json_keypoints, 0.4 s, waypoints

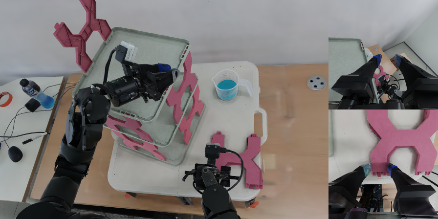R 262 -105 23, 34 -1 -94, -3 -100 0, 41. L 377 -39 456, 62 -73 -29, -62 -68 40, 34. Camera -3 -203 993, 44 27 -86, 14 -96 -23
{"right": {"points": [221.7, -104.0, 136.3, 263.1, -74.8, 23.3, 261.2, -135.4, 23.2]}, "left": {"points": [303.3, 48.9, 491.3, 360.6, -57.2, 467.2, 393.8, -20.9, 445.8]}}

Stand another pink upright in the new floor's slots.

{"right": {"points": [222.3, -103.0, 165.4, 264.4, -93.9, 52.9, 263.8, -113.9, 52.8]}, "left": {"points": [303.1, 48.8, 491.2, 360.5, -57.3, 467.1, 393.8, -20.7, 445.7]}}
